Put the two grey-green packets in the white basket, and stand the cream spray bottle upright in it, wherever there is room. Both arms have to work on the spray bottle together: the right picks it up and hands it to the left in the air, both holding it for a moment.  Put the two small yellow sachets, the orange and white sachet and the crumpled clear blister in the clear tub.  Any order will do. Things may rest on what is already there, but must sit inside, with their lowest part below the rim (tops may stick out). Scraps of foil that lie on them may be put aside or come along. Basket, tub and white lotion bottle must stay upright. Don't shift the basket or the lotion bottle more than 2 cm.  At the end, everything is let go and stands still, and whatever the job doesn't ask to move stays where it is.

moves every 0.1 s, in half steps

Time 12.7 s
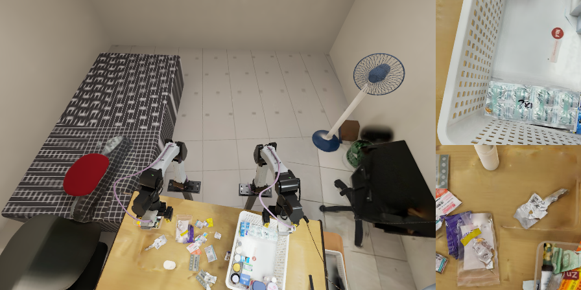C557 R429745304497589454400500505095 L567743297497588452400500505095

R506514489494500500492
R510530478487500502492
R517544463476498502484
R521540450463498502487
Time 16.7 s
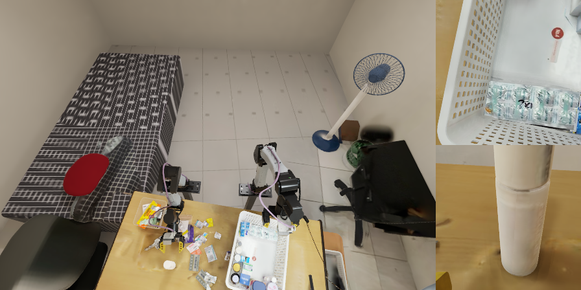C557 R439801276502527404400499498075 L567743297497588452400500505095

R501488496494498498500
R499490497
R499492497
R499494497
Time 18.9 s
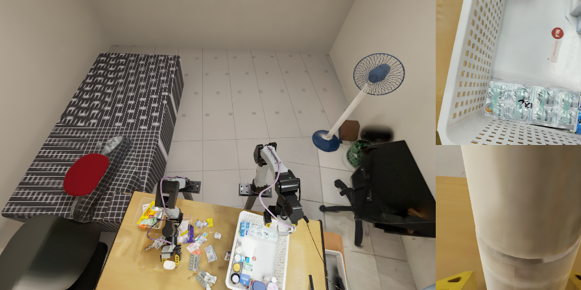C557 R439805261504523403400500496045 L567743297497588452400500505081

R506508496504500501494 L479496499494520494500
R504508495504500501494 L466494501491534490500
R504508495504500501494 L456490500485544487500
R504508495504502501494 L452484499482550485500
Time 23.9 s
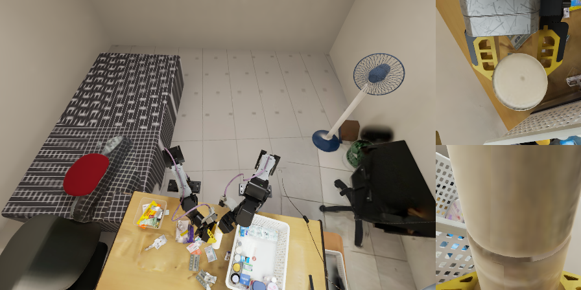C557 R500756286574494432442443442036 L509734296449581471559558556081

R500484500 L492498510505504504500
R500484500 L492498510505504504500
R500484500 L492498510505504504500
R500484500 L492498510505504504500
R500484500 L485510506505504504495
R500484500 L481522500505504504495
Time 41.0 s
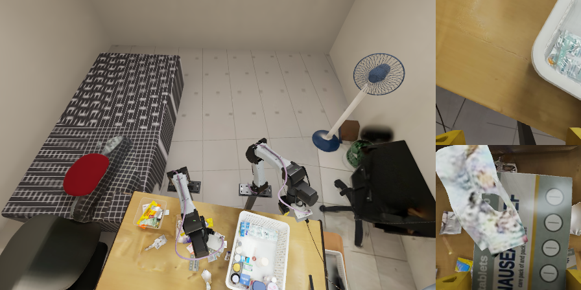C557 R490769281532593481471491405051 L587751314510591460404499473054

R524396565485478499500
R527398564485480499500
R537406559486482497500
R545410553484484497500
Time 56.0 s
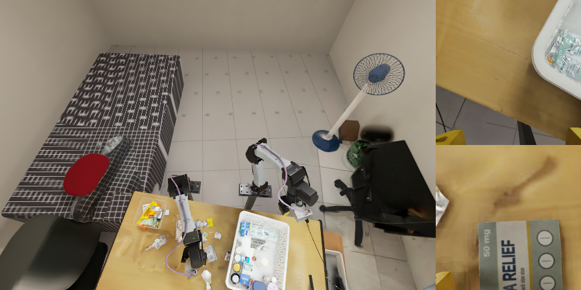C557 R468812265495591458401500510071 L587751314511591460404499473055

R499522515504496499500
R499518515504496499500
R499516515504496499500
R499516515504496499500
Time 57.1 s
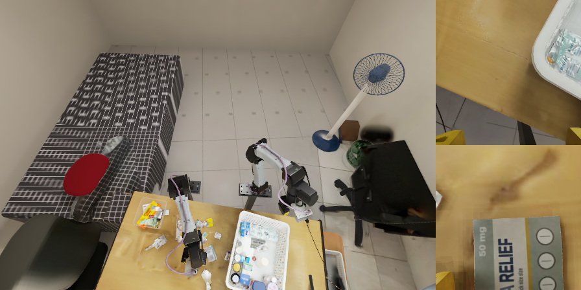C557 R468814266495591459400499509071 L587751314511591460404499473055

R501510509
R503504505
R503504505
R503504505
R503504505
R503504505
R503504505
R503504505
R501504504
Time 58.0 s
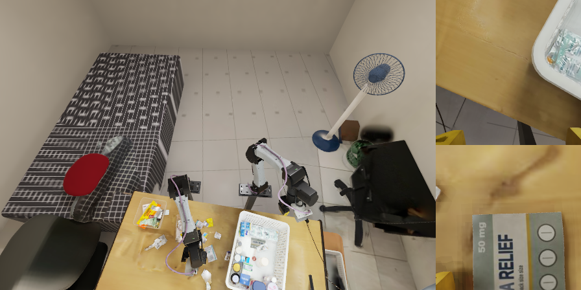C557 R468815266496591459400499509071 L587751314511591460404499473055

R501504504
R501502504
R501502504
R499502504
R499512508502500501495
R499524510502500501495
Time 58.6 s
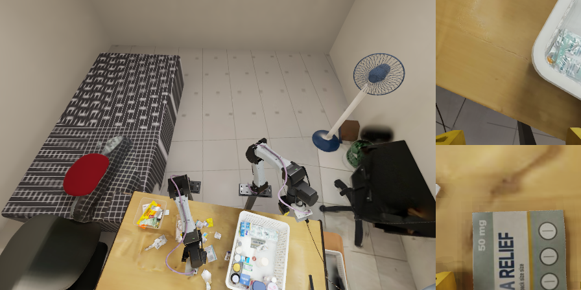C557 R468815266497591459400500508069 L587751314511591460404499473055

R499524508500500500495
R496526511501500503495
R496526513503500503495
R496526518506500502495
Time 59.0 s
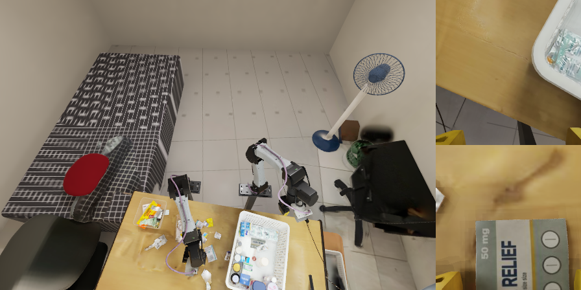C557 R468815265497590456400501508062 L587751314511591460404499473055

R496526520508500503495
R497526520509500503495
R497526522510500501495
R497524522510500501495
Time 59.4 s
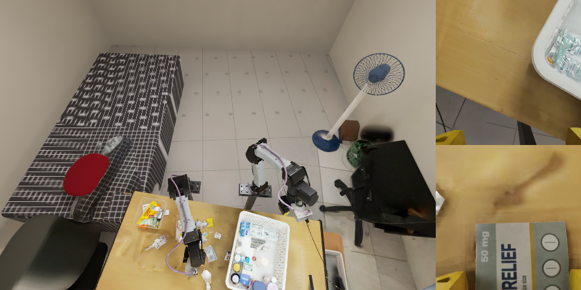C557 R468815265497589455400501508057 L587751314511591460404499473055

R497524522510500501495
R497524522512500502495
R497524522512500502495
R497522522512500502495
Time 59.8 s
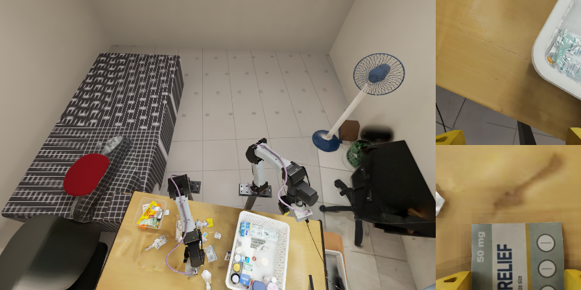C557 R468815265497589455400501508050 L587751314511591460404499473055

R497522522512500502495
R497522522512500502495
R498512518512500502495
R497500516512500502509
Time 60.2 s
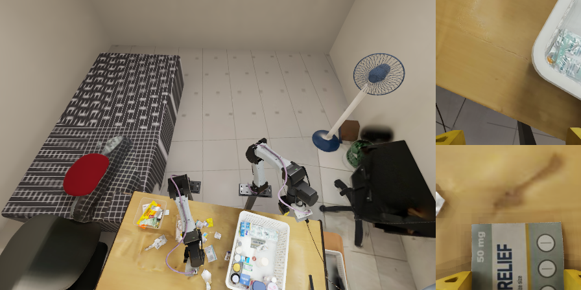C557 R468815265497589455400501508049 L587751314511591460404499473055

R499480516510500501500
R498460518508500503500
R503434522506496502500
R507408523502494501500
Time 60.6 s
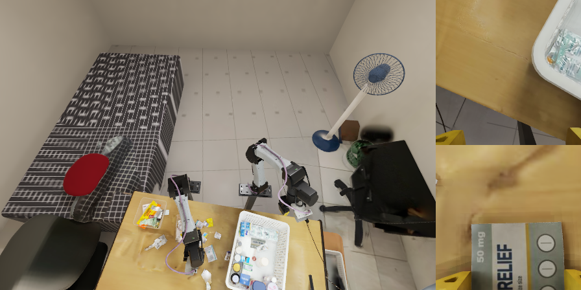C557 R468814268495592462400498508050 L587751314511591460404499473055

R520384523497482503500
R530370518489470503500
R542374520487458502500
R550386527488448504500
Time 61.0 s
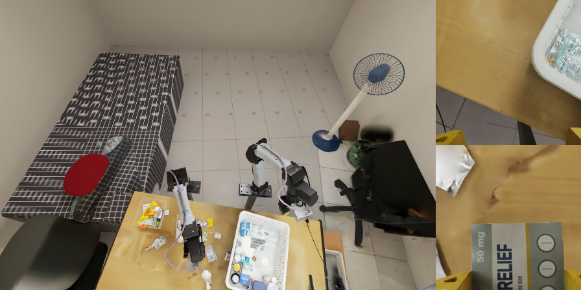C557 R470801272499592462400496495050 L587751314511591460404499473055

R551394530490444505500
R551396530490442505500
R552394528488440504500
R549394529486440504500
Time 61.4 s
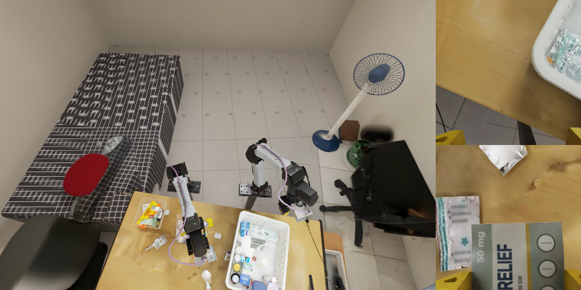C557 R476791277506592462406493468050 L587751314511591460404499473055

R551394530486440504500
R551396532486440504500
R550396534486438504500
R549398537488438504500
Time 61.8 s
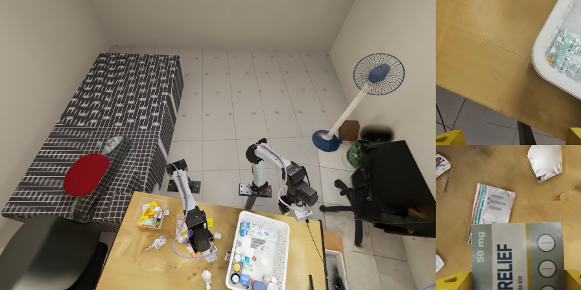C557 R482782280513592463417490446050 L587751314511591460404499473055

R548398539489438503500
R547396541489440503500
R547398543489440503500
R547400548489438503500
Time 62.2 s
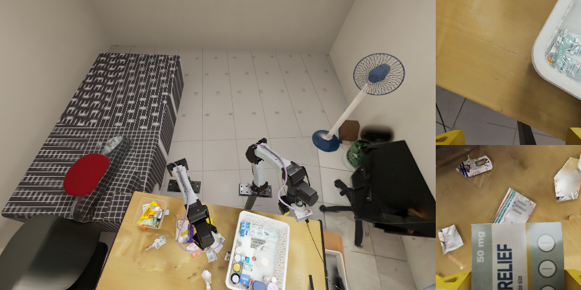C557 R489770285521592467439486422050 L587751314511591460404499473055

R549402550491438503500
R549408550492438504500
R556416546492442504500
R564428543495444503500
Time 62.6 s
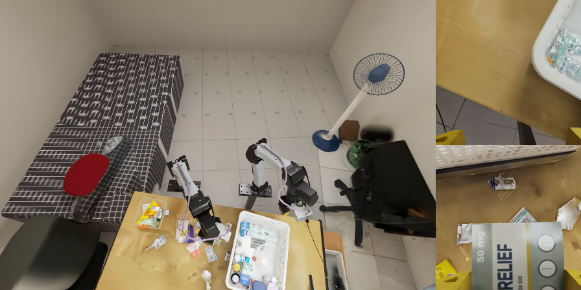C557 R497756289529590469464480409050 L587751314511591460404499473055

R575444536496452501500
R580448527494458498500
R583458515491470495500
R587464504489480490500
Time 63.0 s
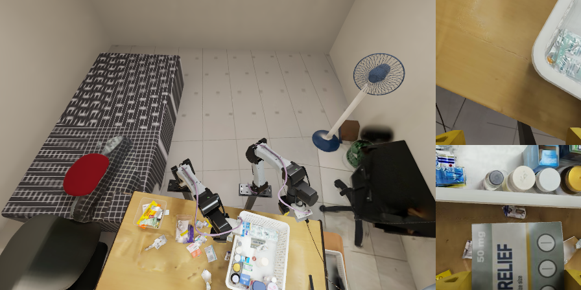C557 R508750290534590472481478404050 L587751314511591460404499473055

R588472496489488488500
R589472486486494485500
R591472476485500482500
R592470472484504480500
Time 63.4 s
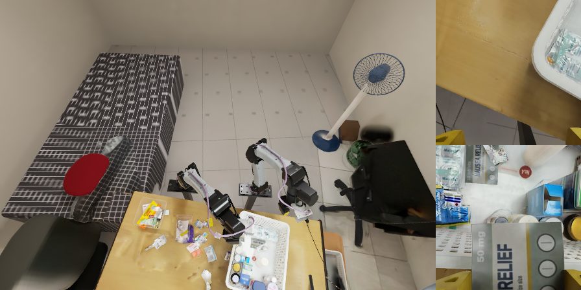C557 R522750289538588472487475404050 L587751314511591460404499473055

R595474469484506480500
R594480471484508478500
R589498475490510480500
R582514481494512481500
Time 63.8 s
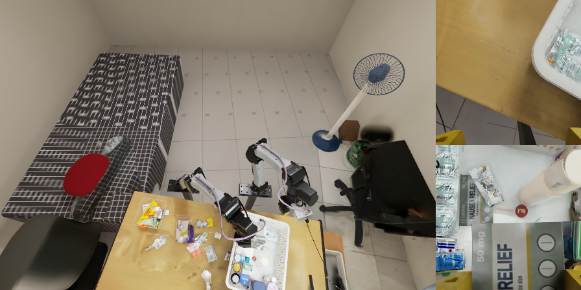C557 R536754286543585469484474405050 L587751314511591460404499473055

R570528486499514485500
R560540491503516486500
R547554497508516488500
R540562499510518491500
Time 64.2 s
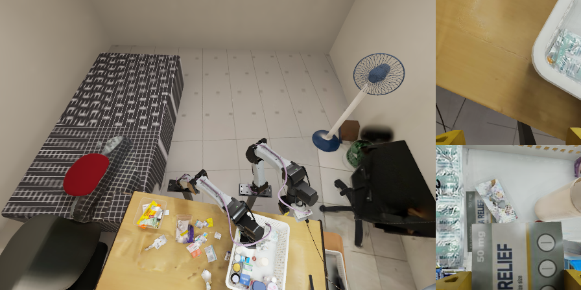C557 R543763286542586471480478405050 L587751314511591460404499473055

R540562501511516491500
R542556501510514489500
R539554505513506492500
R531552508516498497500
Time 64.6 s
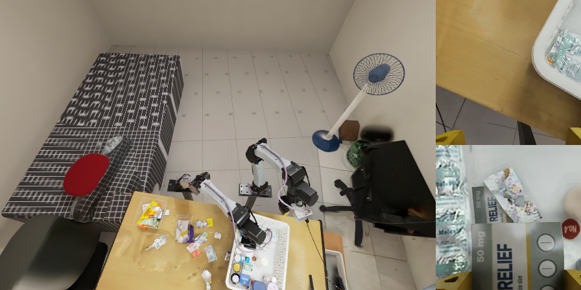C557 R545777287539589476474486405050 L587751314511591460404499473055

R529536508514494496500
R518512510515482501500
R506488513515470505500
R504484512511468504500
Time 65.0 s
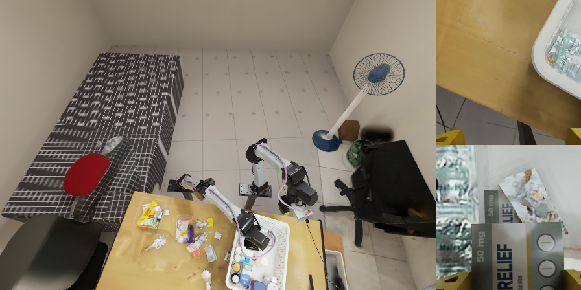C557 R548784288537592486480494402050 L587751314511591460404499473055

R496500518511472506500
R489516521512478508500
R497510516509484503500
R503502509504490499500
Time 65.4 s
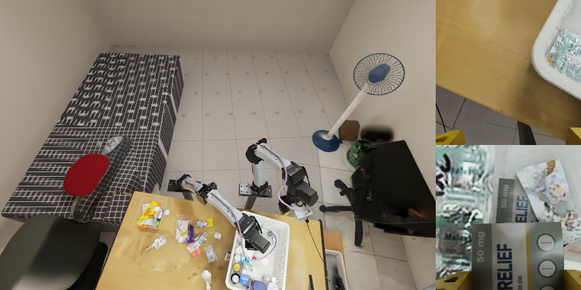C557 R547788289533594496492498400050 L587751314511591460404499473055

R506496506501494496500
R509496503500496494500
R511502504
R511500504
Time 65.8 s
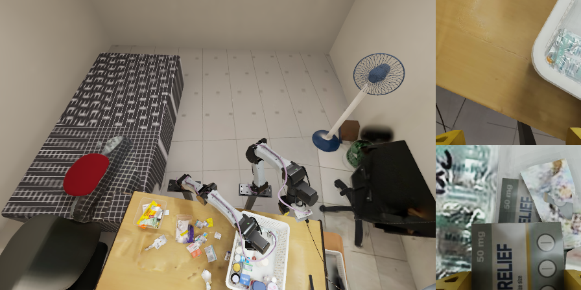C557 R548789289534594497493500400050 L587751314511591460404499473055

R509498503
R506496502
R506496502
R504496501
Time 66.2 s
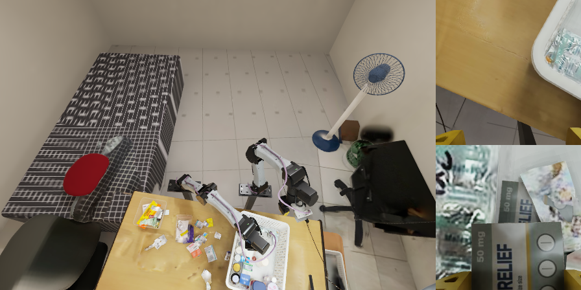C557 R548789289535594497493500400050 L587751314511591460404499473055

R504496501
R504496501
R504496501
R504496501
R502494501
R502492501
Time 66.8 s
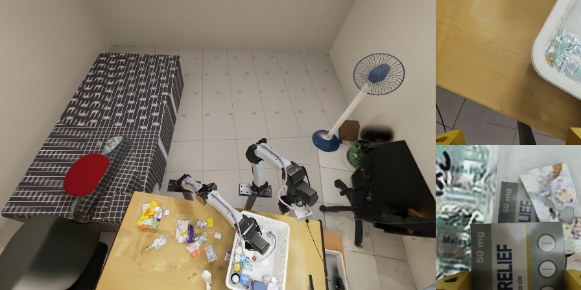C557 R548790289535594497493500400050 L587751314511591460404499473055

R500492500
R500492500
R500492500
R500490500498500499514
R500490500498500499511
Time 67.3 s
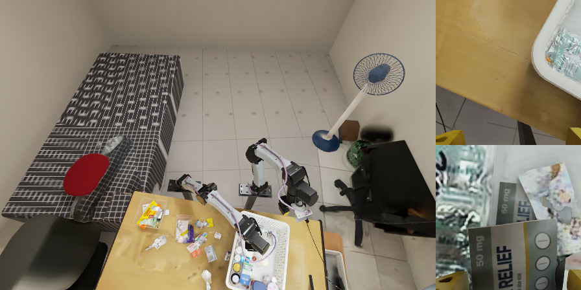C557 R548790289535594497493499400055 L587751314511591460404499473055

R499470502499510496505
R499450502503520492500
R496422501500528487500
R494392500498534482500
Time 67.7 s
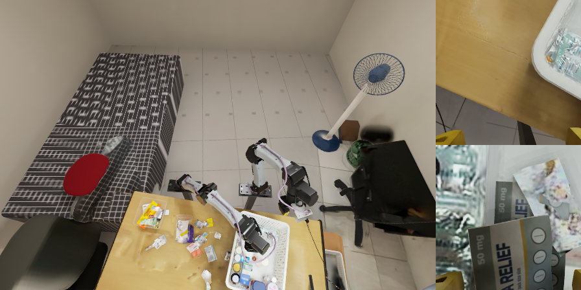C557 R548789289535594496486502401061 L587751314511591460404499473055

R488368498490532480500
R484350499484530478500
R478348497478520478500
R472356495475514481500
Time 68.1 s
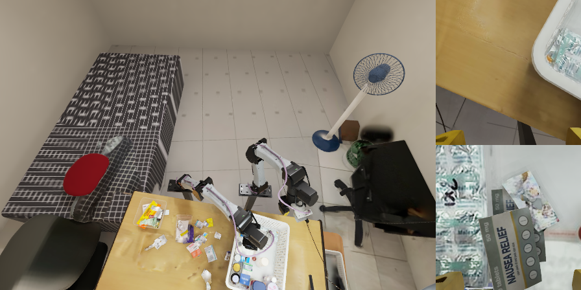C557 R546773289541590487475497403061 L587751314511591460404499473055

R466366495472504484500
R463374496468498487500
R449382495466492493500
R438390496467488497500
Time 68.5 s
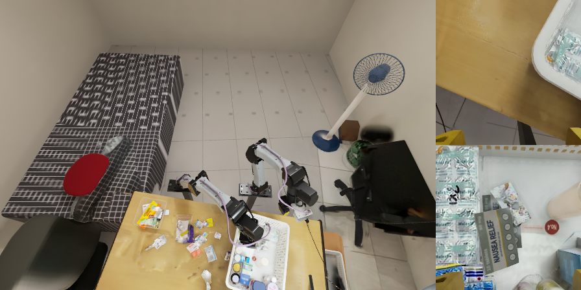C557 R542758288546586476477486404061 L587751314511591460404499473055

R422406501473488504500
R413424507478490509500
R404448514487492515500
R400464521494494519500
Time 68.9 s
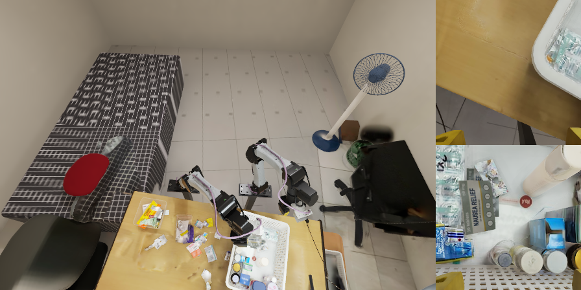C557 R529750288542586471482477404061 L587751314511591460404499473055

R399480523499496521500
R399490523502500524500
R399502523507504523500
R402506522508508522500
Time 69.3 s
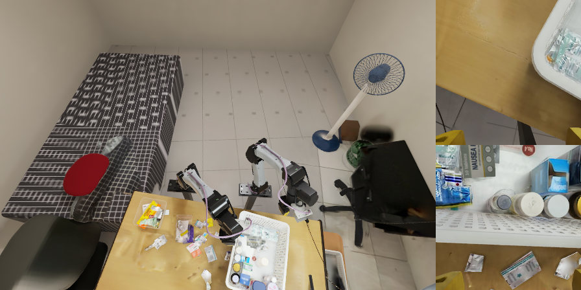C557 R515753290531592475485479403061 L587751314511591460404499473055

R404514516509514518500
R408518511508518513500
R419526502508524509500
R428530495506528506500
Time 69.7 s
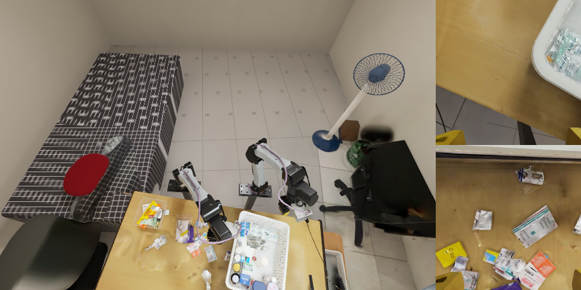C557 R501761292519597482478487403061 L587751314511591460404499473055

R442534483504534501500
R449538476503540499500
R451540471501544496500
R453538470499546496500
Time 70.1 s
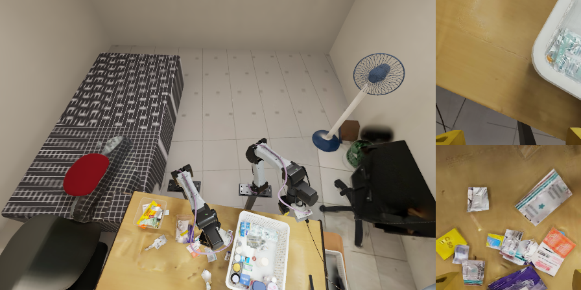C557 R491773291512599488462493408061 L587751314511591460404499473055

R454536468497546495500
R454534468497546495500
R454536468499546496500
R455538466499548497500
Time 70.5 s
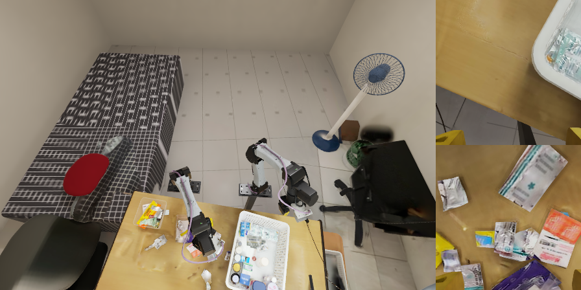C557 R483783288508599490443497418061 L587751314511591460404499473055

R456544466503548499500
R460550470504544499500
R471540473504534499500
R473538478504530501500
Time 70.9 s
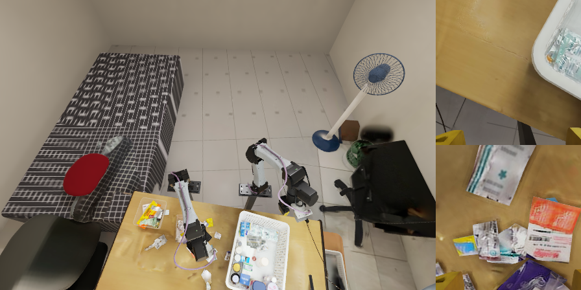C557 R477790285506599492429499429061 L587751314511591460404499473055

R477530480502526501500
R477528482502524501500
R479526482502522501500
R482522485502518501500
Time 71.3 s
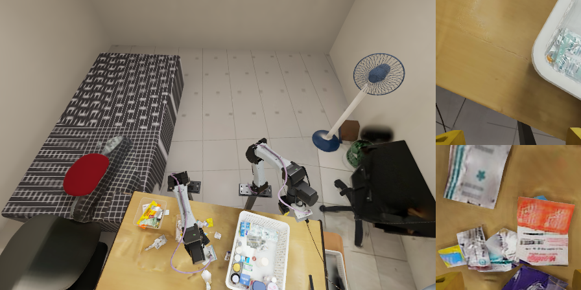C557 R474795283505600493422500438061 L587751314511591460404499473055

R489514488502514501500
R491512490502512501500
R489512490502512501500
R486514491502514501500
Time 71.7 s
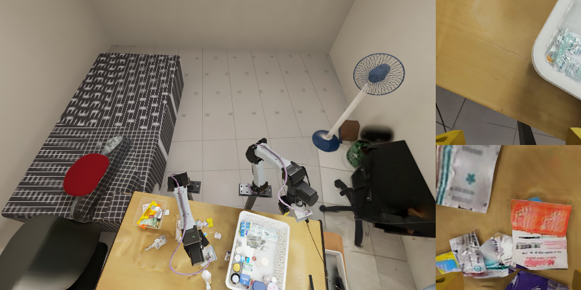C557 R473797282505600493419500441061 L587751314511591460404499473055

R484516490504514501500
R486514491504512501500
R490510492502510501500
R494502494500508500500
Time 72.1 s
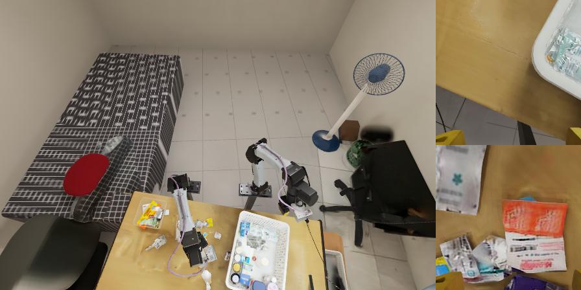C557 R471799282504600495417501444061 L587751314511591460404499473055

R496500494500506500500
R496498494
R495498496
R495498496
R495498496
R495498496
R497498497
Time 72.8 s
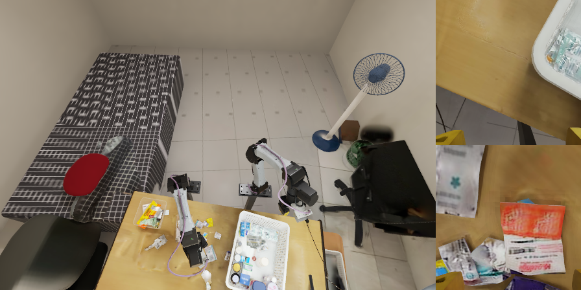C557 R471800281504600494417500444061 L587751314511591460404499473055

R497498497
R499498496
R499498496
R499498496
R499498496
R499496496
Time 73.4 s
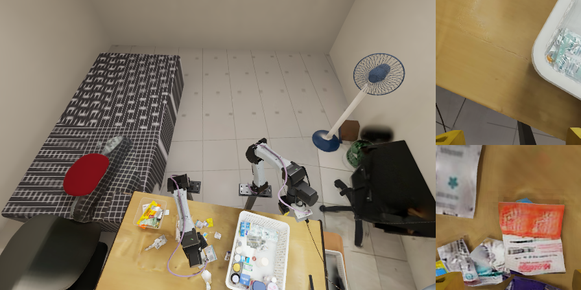C557 R471800281504600495416501445061 L587751314511591460404499473055

R499496496
R499494496
R499494496
R496512492500502500513
R493528489500500500513
